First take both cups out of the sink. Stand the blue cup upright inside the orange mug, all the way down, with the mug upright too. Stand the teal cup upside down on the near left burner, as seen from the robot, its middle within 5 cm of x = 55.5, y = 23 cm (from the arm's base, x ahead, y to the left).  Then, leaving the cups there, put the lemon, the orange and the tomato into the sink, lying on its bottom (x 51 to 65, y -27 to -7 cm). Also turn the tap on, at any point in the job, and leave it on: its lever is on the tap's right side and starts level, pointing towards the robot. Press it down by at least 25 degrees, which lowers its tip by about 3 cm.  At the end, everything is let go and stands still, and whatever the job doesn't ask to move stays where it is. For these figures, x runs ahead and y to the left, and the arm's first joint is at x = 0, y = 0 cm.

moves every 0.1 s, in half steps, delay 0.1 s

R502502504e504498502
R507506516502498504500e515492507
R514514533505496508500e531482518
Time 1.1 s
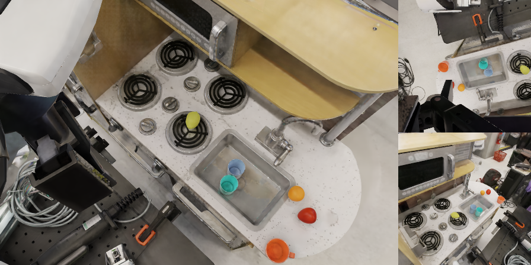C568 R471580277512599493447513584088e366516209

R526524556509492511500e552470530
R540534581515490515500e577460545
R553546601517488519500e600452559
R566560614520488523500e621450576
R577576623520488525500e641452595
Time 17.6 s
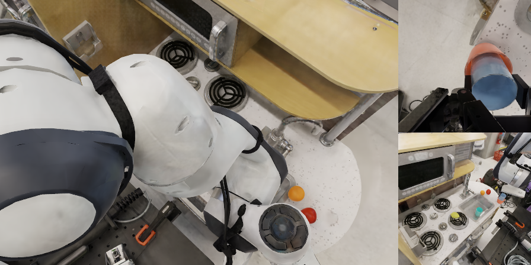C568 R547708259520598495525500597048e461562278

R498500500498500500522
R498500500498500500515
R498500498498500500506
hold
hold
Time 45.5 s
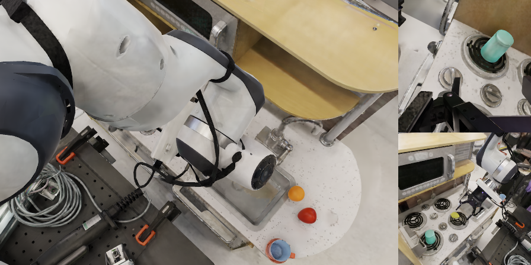C568 R477688337442561555535458584071e450549283

R507504481503458460500
R507512491503458460500
R508516499503458460500
R508520505503456460500
R511524509503456460500
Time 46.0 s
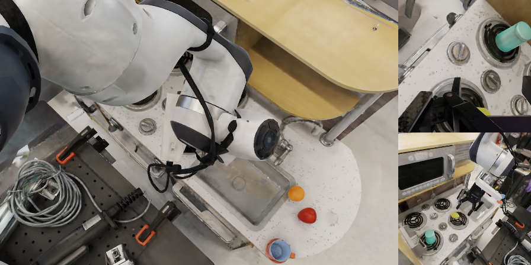C568 R481690337449576541503454589071e444546286

R515526511503456460500
R517526511503456460500
R517528509503456462500
R517528509503456462500
R519530509501454462500
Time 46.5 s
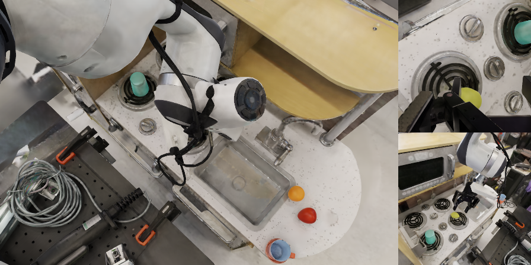C568 R485693341463588530469458585071e438545290

R519532507501454462500
R517534507499454462500
R516540505499454462500
R508538495498466474500
R506540494498468476500
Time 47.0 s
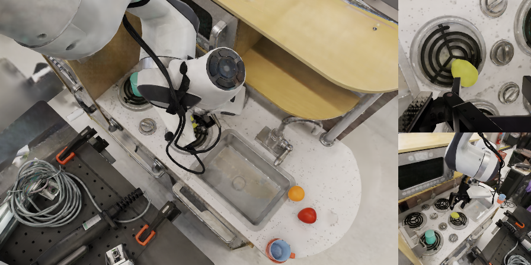C568 R490695345480595523441469575071e434546294

R505538490498468478500
R505538492498468478500
R497534490499476486500
R495534492497476488500
R497534492499476486500
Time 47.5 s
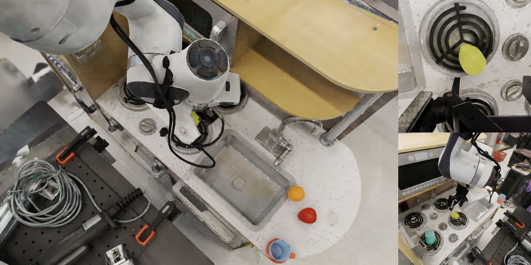C568 R493697347490597521429479567071e431548296

R500534494499474484500
R498536494499474484500
R493534492497480490500
R489532489498486496500
R487528487498490500500
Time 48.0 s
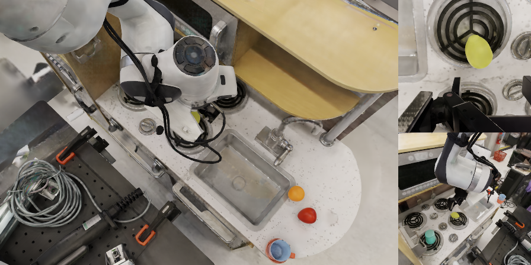C568 R495698348498598520421487560071e430549298

R489526487498492502500
R489524487500492502500
R489524487500492502500
R489524487500494502500
R493518490
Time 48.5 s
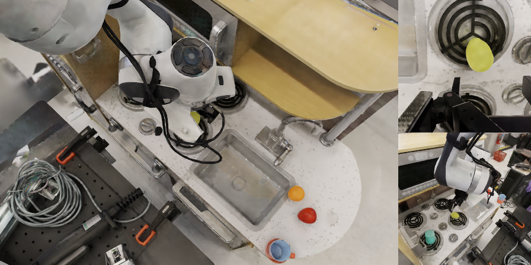C568 R493700347498598519419487557071e431550298

R498508496
R500500500
R502496504
R500494506
R500494506
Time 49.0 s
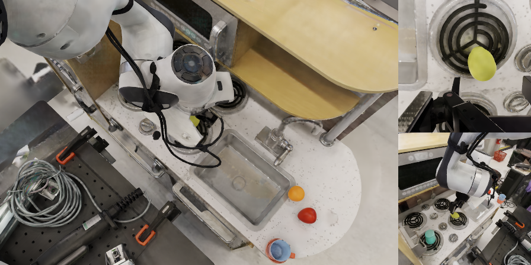C568 R493702345497598519419487557071e432551298

R500494506
R500494506
R500494504
R500494502
R500496500
hold
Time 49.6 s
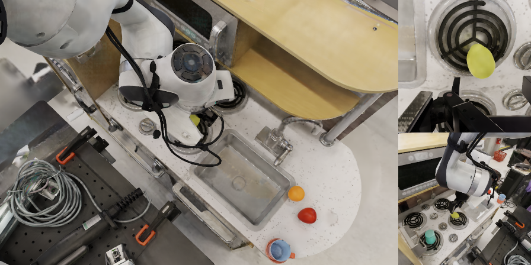C568 R493702346497598519419486557071e432551298

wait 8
R498522500
R500542504
R502542504
R508552503
R515556509
